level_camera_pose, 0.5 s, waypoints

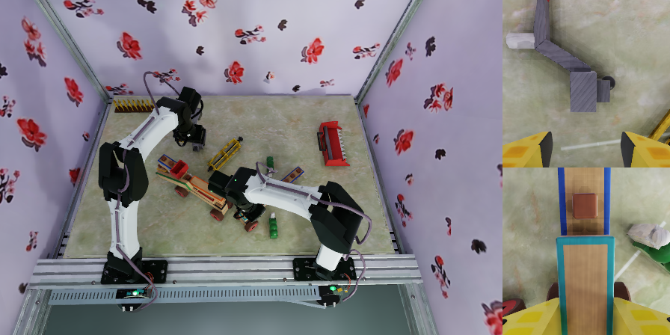R 22 831 304, 18 97 16, 66 0 -75, 31. L -200 822 569, 3 97 24, 99 0 -12, 47. Camera 912, 2 88 48, 100 -2 0
R506708326518597516566500425031 L450706392503597524599500488047

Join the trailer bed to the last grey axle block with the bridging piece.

R506710327523597512565494424000
